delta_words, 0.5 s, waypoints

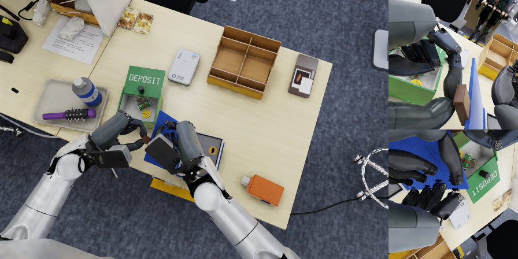R -103 673 178, -89 44 7, 1 -13 99, 0, tips 21 91 49, 6 125 123, -22 86 78, -43 102 81, -63 119 75. L -130 695 186, 82 56 -13, -36 34 -87, 0, tips 21 -62 66, 12 -118 126, -18 -102 59, -38 -117 64, -56 -130 67. Camera 851, 0 96 30, 100 0 0

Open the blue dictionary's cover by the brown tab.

R right 10 up 4 near 3 tipaway 0t500500500i500500500 L left 9 down 13 away 3 tipleft 1
